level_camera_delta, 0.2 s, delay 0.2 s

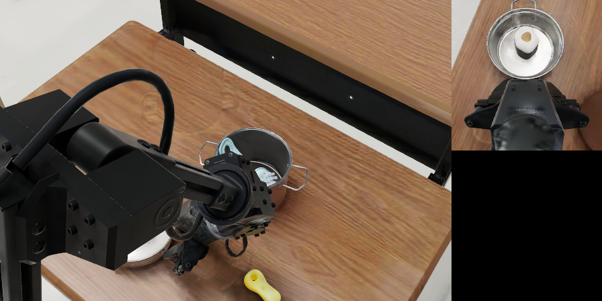R -49 582 312, -48 85 20, 37 -1 93, 36. Camera 610, 0 79 61, 100 0 0

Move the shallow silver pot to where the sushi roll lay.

R499483500500500501464
